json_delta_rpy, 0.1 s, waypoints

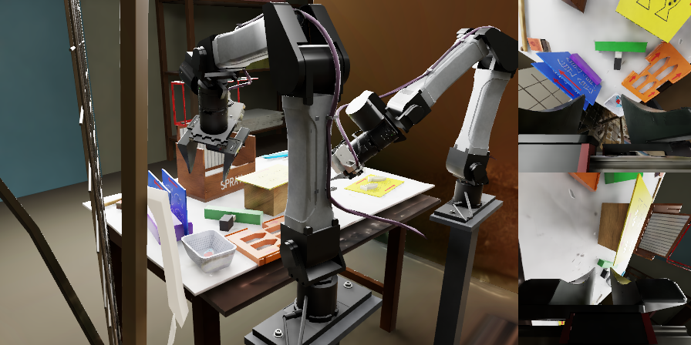R 255 -56 95, 63 40 -66, 64 22 74, 29. L 348 241 154, 33 -25 -91, -85 -50 -17, 74. Camera -345 777 427, 68 -67 -31, -71 -71 -1

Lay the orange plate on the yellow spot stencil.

{"right": {"position": {"x": 7.3, "y": -106.1, "z": -20.0}, "rotation": {"roll": 9.7, "pitch": 31.2, "yaw": -7.5}, "grip": 0.36}, "left": {"position": {"x": -84.8, "y": -56.7, "z": -70.0}, "rotation": {"roll": -7.1, "pitch": 0.0, "yaw": -31.3}, "grip": 1.00}}
